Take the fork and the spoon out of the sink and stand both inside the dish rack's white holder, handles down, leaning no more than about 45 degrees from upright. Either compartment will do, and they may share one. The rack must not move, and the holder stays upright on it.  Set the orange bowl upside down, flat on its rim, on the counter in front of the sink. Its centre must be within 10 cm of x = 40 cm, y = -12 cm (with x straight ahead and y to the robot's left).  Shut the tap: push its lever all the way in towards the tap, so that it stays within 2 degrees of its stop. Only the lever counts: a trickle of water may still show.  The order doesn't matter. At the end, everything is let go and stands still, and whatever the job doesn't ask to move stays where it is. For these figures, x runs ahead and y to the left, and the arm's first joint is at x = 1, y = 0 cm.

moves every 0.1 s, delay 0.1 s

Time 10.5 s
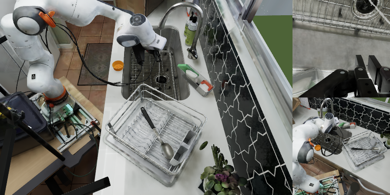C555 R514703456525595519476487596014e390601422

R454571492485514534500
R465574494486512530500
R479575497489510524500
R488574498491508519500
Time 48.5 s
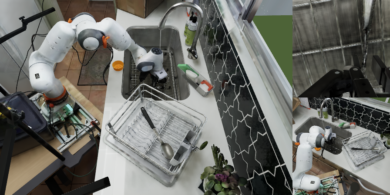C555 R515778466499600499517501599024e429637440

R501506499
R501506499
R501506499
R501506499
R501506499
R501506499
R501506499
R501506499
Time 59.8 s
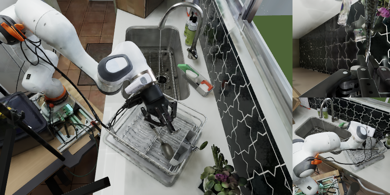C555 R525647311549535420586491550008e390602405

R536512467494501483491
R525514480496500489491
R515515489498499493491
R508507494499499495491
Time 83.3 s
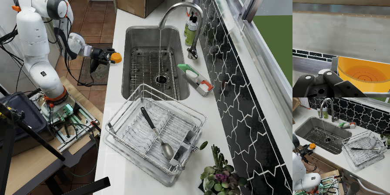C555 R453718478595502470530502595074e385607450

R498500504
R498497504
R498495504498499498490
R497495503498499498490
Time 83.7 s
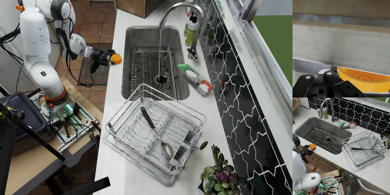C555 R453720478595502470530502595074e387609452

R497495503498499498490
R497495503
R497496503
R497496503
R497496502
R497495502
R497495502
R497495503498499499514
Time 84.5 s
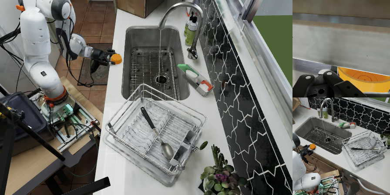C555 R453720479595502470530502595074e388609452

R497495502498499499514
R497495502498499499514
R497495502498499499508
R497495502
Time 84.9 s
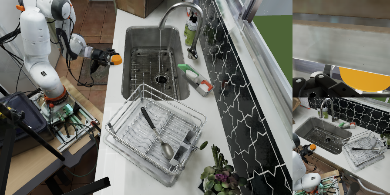C555 R453720479595502470530502595088e387609452

R497495502
R498495502
R498496501
R499497500
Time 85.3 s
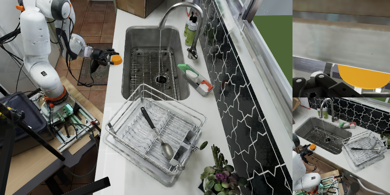C555 R452719479596501471529502596088e387609452

R499498499
R500498499
R497488500
R495478500
R491466502
R486457501
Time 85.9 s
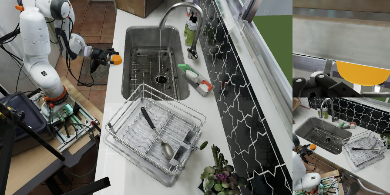C555 R452716480596500470530503596088e384607451

R478451502
R472449502
R472455500
R475462498
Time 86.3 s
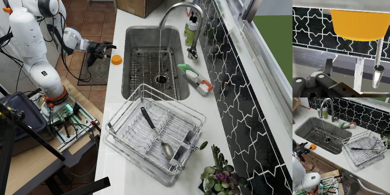C555 R447703483595499469531502595088e375602444

R483476495
R490488493
R495496492
R496501492
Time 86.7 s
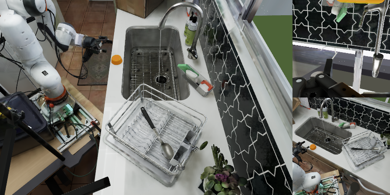C555 R443697484596498470530502595088e367599438

R496502493
R497501494
R497501494
R497501495
R497501495
R497501495
R497501495
R497501495
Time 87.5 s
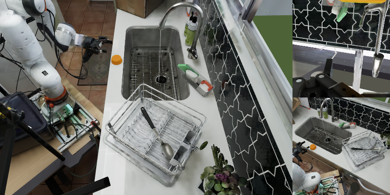C555 R443697483596499470530502595088e367599437

R497500495
R498498495
R499498497
R500499498
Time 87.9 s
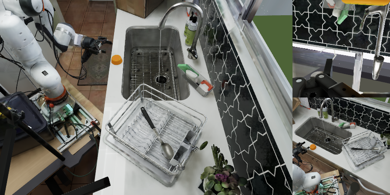C555 R442697482596500471529504596088e365599436

hold
R501501499
R502502500
R501502500
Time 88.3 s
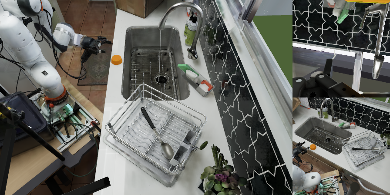C555 R442697482596500471529504596088e364599435

hold
hold
hold
hold
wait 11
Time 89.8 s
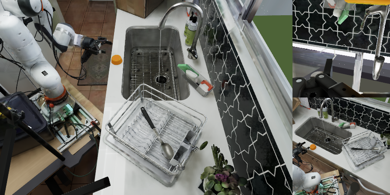C555 R442697482596500470529504595088e364599435

done
